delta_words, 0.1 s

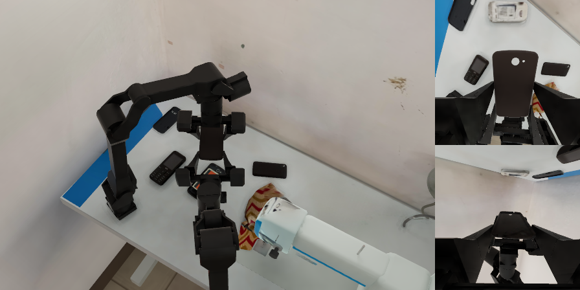R -14 982 651, 3 0 100, -100 6 3, 66. L -14 974 709, -1 100 2, 100 1 -3, 66. Camera 1133, 0 82 57, 100 0 0

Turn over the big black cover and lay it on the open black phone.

R open 19 L tipaway 0 close 4
